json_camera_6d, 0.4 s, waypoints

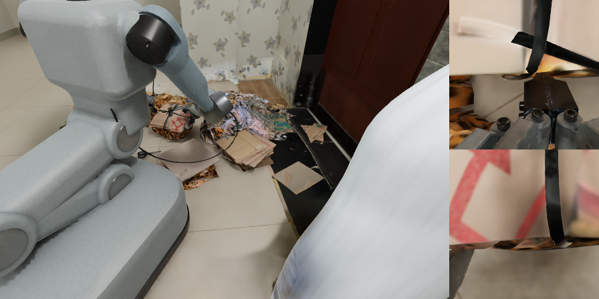R -220 -147 1469, -45 39 81, 38 -74 56, 96. L -419 -221 1540, 53 62 58, -39 78 -49, 0. Camera 869, 0 -79 -61
{"right": {"position": [-0.220, -0.147, 1.469], "rotation": [-0.811, -0.555, -0.187, 0.375, -0.737, 0.563], "gripper": 0.096}, "left": {"position": [-0.419, -0.221, 1.540], "rotation": [0.754, -0.032, -0.656, -0.391, 0.780, -0.488], "gripper": 0.000}}

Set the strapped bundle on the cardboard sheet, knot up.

{"right": {"position": [-0.226, -0.164, 1.461], "rotation": [-0.803, -0.555, -0.215, 0.372, -0.751, 0.546], "gripper": 0.095}, "left": {"position": [-0.406, -0.232, 1.529], "rotation": [0.739, -0.041, -0.673, -0.390, 0.788, -0.476], "gripper": 0.000}}
